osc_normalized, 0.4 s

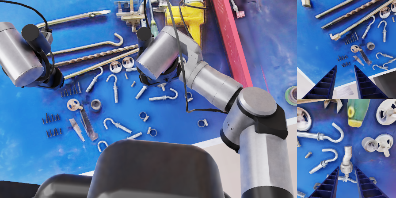R 363 -36 25, -1 0 -100, 38 -93 0, 37. L 300 275 170, 0 0 -100, -9 -100 0, 40. Camera 134 -13 1162, 15 1 -99, 8 -100 0

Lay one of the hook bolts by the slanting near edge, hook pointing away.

[-0.157, 0.111, 0.212, 0.012, -0.035, 0.247, 0.48, 0.000, 0.000, 0.000, 0.000, 0.000, 0.000, 0.22]
